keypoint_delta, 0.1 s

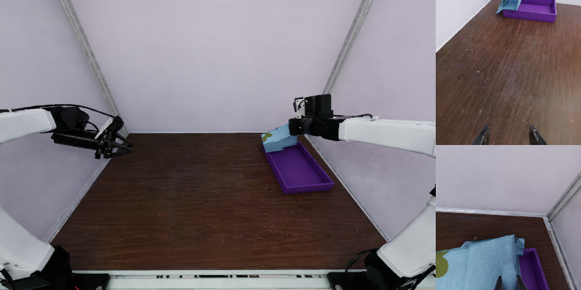R 336 360 582, 10 49 87, 99 -17 -2, 12. L -324 369 437, 82 50 27, 32 -1 -95, 36. Camera 575, 0 63 78, 100 0 0

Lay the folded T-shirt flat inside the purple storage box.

R536515480490517488467522492 L500500500499500504502500496
